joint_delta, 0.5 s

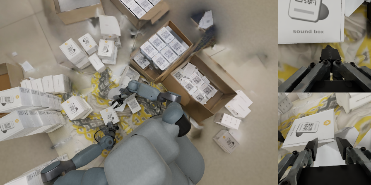R joints -53 70 -6 67 5 -4 -60, 332 53 103, -3 86 -51, 95 -13 -29, 40. L joints 15 -37 96 -112 -99 -9 -35, 188 123 84, 22 -30 -93, -23 -94 26, 0. Camera 148 -107 1424, 10 -8 -99, -63 -78 0

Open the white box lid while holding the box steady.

R502504499489498508502499 L521485488530500499509500
